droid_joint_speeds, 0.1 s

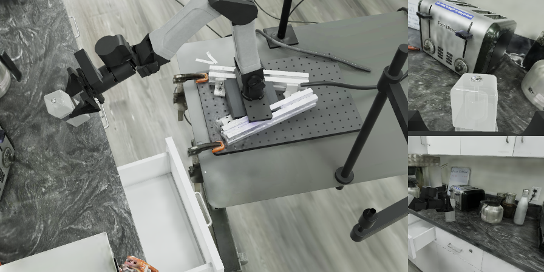R joints 5 100 59 25 -9 -17, 507 58 285, 93 24 -28, 31 -92 24, 44. Camera 321 874 1334, -11 -53 -84, -98 19 0

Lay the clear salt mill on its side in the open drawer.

[0.20, -0.15, 0.12, -0.43, 0.01, -0.24, 0.55]
